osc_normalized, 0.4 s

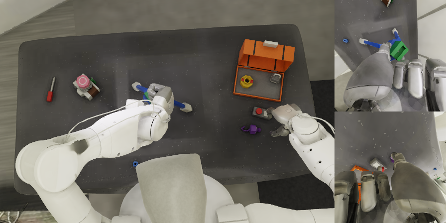R 352 -404 62, -11 6 -99, -99 11 11, 52, tips -53 -67 198, -50 -127 197, -23 -77 97, -4 -81 91, 15 -88 82. L 452 37 247, 58 38 -73, 51 -86 -4, 56, tips -50 66 200, -48 132 199, -21 75 100, -1 76 94, 18 83 84. Camera 75 26 1538, 24 -2 -97, -10 -100 0

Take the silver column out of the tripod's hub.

[0.000, 0.000, 0.000, 0.000, 0.000, 0.000, -0.11, 0.000, 0.000, 0.000, 0.000, 0.000, 0.000, 0.000, 0.000, 0.000, 0.000, 0.000, 0.000, 0.000, 0.000, 0.000, 0.017, 0.014, -0.024, 0.000, 0.000, 0.000, -0.18, 0.000, 0.000, 0.000, 0.000, 0.000, 0.000, 0.000, 0.000, 0.000, 0.000, 0.000, 0.000, 0.000, 0.000, 0.000]
